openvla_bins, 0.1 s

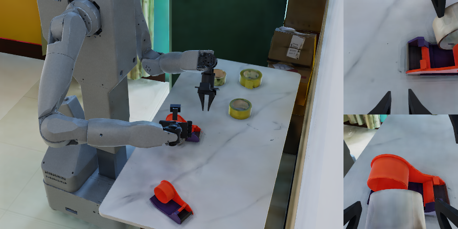R 20 50 2068, 8 -14 99, 100 4 -7, 88. L 149 -27 2147, -8 100 -4, -98 -8 18, 20. Base. Head 0 54. Camera 1408, 0 -79 -62

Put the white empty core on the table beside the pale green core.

130 131 131 128 128 127 255 128 128 128 128 128 128 63 128 128 128 128 128
